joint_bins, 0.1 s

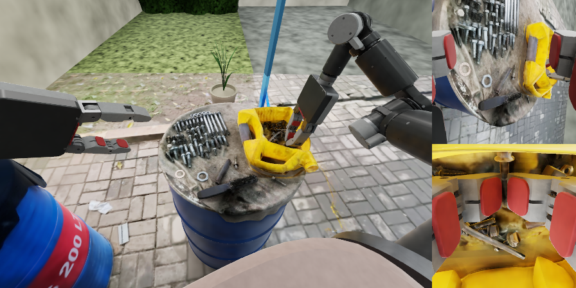R joints -31 57 -117 74 57 -115 -44, 435 -515 12, 2 16 -99, -88 47 5, 10. L joints -149 -95 121 -97 -51 92 -67, 516 20 215, 30 -74 -60, -11 -66 75, 106. Torso joints 29. Base. Head -24 47. Camera 72 -33 566, 63 -27 -72, -41 -91 -1

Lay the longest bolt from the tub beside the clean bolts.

128 128 128 127 128 129 127 50 128 128 128 128 128 128 128 255 128 128 128 128 128 128
